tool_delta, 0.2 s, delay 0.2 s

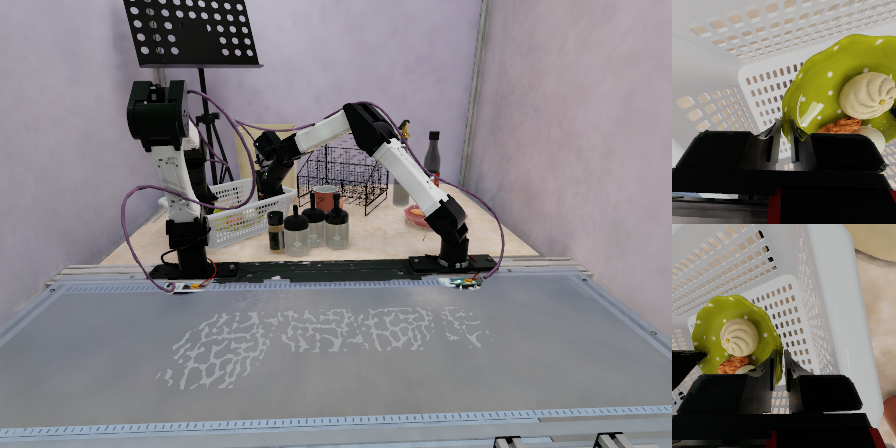R -239 383 1149, -52 73 44, 82 27 51, 9. L -384 386 1036, -18 88 44, 82 -11 56, 11. Camera 429, 0 36 93, 100 1 0

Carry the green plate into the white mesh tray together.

R490506517502500504491 L498497514501502501489
